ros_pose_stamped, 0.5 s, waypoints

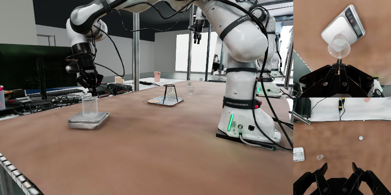R 593 -478 462, 8 2 -100, 1 -100 -2, 87. L 537 831 157, -37 3 -93, -9 -100 0, 5. Camera -121 1322 310, 58 -78 -21, -80 -60 0
right_pose: {position: {x: 0.5933, y: -0.4776, z: 0.4618}, orientation: {x: -0.999, y: -0.006, z: -0.041, w: 0.011}}
right_gripper: {position: 0.0873}
left_pose: {position: {x: 0.5374, y: 0.8311, z: 0.1570}, orientation: {x: -0.981, y: 0.047, z: 0.190, w: 0.007}}
left_gripper: {position: 0.0048}

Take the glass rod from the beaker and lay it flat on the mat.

left_pose: {position: {x: 0.4906, y: 0.8241, z: 0.2638}, orientation: {x: -0.991, y: 0.069, z: 0.118, w: -0.002}}
left_gripper: {position: 0.0000}
